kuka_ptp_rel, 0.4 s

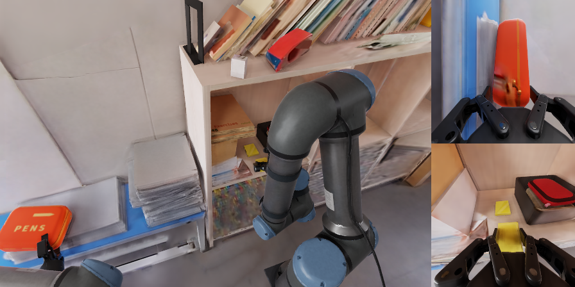R joints -76 -118 -157 54 73 13, 459 -405 210, 77 -11 -63, -14 -99 0, 54. L joints -23 -180 -124 116 36 -85, 468 506 69, 97 21 -8, 8 2 100, 87. Camera -116 11 993, 68 -23 -70, -32 -95 0

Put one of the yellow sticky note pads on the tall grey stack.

R: PTP_REL {A1 3.75, A2 22.82, A3 2.05, A4 -36.24, A5 2.97, A6 3.05}
R: GRIP(37.4)
L: GRIP(87.6)
